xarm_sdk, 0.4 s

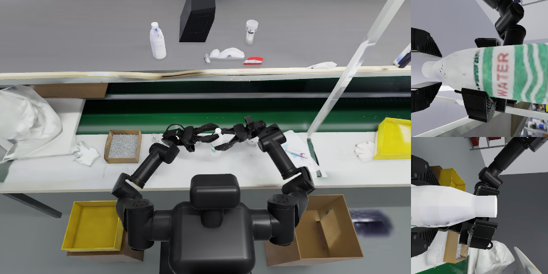R 451 -43 208, -27 94 -21, 96 27 1, 60. L 455 -52 304, -13 -90 41, 99 -14 0, 41. Camera -160 42 1263, 52 -3 -85, -3 -100 2
right.set_servo_cartesian([450.7, -42.6, 208.0, 177.1, -78.1, 108.7])
right.set_gripper_position(474)
left.set_servo_cartesian([454.9, -52.3, 304.4, -0.7, 65.5, -98.6])
left.set_gripper_position(326)

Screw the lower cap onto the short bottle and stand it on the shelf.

right.set_servo_cartesian([449.8, -44.0, 203.8, 180.1, -78.3, 88.5])
right.set_gripper_position(153)
left.set_servo_cartesian([446.2, -52.9, 303.7, -0.4, 65.3, -81.2])
left.set_gripper_position(329)
